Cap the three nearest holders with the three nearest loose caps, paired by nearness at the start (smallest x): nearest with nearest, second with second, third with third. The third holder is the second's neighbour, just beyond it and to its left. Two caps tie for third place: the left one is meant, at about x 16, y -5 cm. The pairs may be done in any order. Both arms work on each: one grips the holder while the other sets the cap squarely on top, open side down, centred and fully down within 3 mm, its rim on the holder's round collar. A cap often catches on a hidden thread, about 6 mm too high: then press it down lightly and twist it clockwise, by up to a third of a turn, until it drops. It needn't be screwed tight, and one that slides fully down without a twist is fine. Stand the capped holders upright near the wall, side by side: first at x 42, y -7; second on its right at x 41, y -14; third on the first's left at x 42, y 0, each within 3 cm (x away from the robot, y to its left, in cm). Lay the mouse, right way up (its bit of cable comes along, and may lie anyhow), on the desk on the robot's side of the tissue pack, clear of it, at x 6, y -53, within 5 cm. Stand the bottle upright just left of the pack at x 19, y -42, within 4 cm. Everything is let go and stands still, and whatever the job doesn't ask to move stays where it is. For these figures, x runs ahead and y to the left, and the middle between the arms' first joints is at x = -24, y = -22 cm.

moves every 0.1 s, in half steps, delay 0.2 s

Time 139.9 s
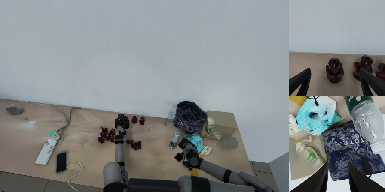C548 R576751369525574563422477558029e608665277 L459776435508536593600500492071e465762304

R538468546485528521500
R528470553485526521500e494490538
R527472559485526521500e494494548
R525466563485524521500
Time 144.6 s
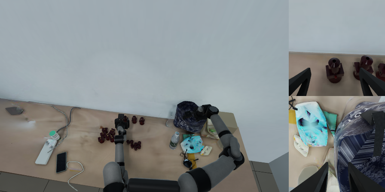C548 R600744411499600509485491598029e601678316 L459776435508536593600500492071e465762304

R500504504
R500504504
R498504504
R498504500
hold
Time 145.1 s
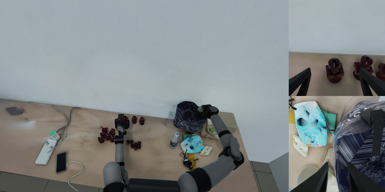C548 R600744412499600510485490598029e601678316 L459776435508536593600500492071e465762304

hold
R500504500498500500500
R500508500496502500500
R498514498492502498500
R496516498492500498500
R496516496490500498500
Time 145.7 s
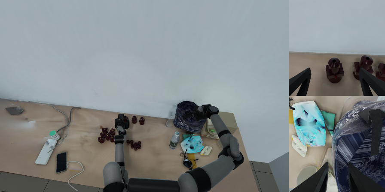C548 R600744412499599510486490598029e601678317 L459776435508536593600500492071e465762304

R496520494490500500500
R496524494490500498500
R496526492490500498500
R496526492492500500500
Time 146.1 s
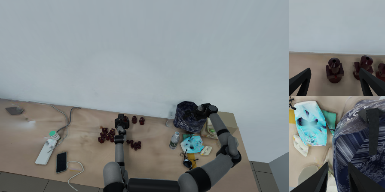C548 R600745413499600507487493599029e600679319 L459776435508536593600500492071e465762304

R496526490492500500500
R496526490492500500500
R496526490494500500500
R496526490494498500500
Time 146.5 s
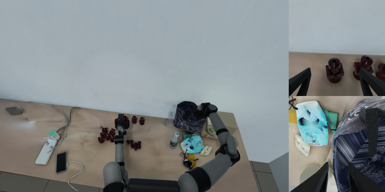C548 R600745413500600505487495599029e599680320 L459776435508536593600500492071e465762304

R496526490494498500500
R496526490494498500500
R496526490494500500500
R496526490494500498500
R496526490494500500500
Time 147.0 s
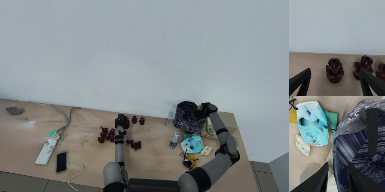C548 R600745413500600504487496599029e599680320 L459776435508536593600500492071e465762304

R496526490494498500500
R496526490494498500500
R496526490494500500500
R496518490494500500500
R496512490494500500500
R496504492494500500500
R496496494
R498484496
R500474498
R500450494
R502426492e493456488
R503422470508500500540e512440453
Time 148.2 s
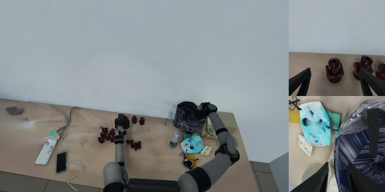C548 R600744412500600501487499599029e599678319 L459776435508536593600500492071e465762304

R506432448516500499540
R512456445516504501540
R520470459512506499528
R515480471510504500516
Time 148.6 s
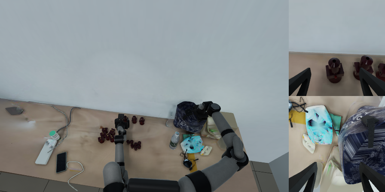C548 R597733407499600506484494599063e601671313 L459776435508536593600500492071e465762304

R505482478508502502505
R503484480506502502500
R507484484
R505486486504502500500
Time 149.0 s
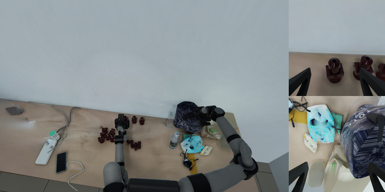C548 R599731400498599512485488598089e604666304 L459776435508536593600500492071e465762304

R503486488
R503488488504504500500
R506486490504504500500
R506488490
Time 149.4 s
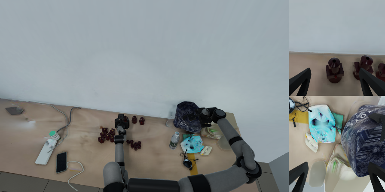C548 R599730397498599514485485598089e605665300 L459776435508536593600500492071e465762304

R506490494
R504490496
R502492498
R502492498
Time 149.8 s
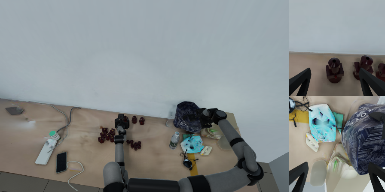C548 R599729396498599515486485598089e605664298 L459776435508536593600500492071e465762304

R502492498
R502492498
R502494500
hold
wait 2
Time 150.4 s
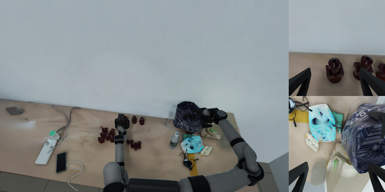C548 R600728396498599516486484598089e605664298 L459776435508536593600500492071e465762304

hold
hold
hold
hold
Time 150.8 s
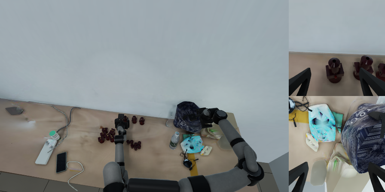C548 R600728396498599516486484598089e605664298 L459776435508536593600500492071e465762304

hold
hold
hold
hold
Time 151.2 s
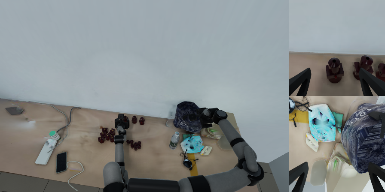C548 R600728396498599516487484598089e605664298 L459776435508536593600500492071e465762304

hold
hold
hold
hold
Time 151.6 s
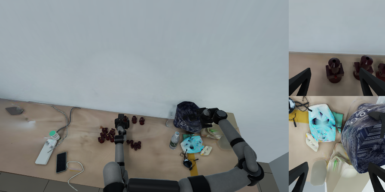C548 R600728396498599516487484598089e605664298 L459776435508536593600500492071e465762304

done
